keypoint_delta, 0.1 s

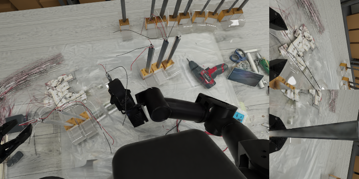R -108 699 211, -42 67 61, 83 1 56, 13. L -487 647 29, 21 59 78, 96 1 -27, 66. Camera 838, 0 96 28, 100 0 0

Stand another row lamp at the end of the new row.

R548503542517501512497501497 L573516473468494523479496495
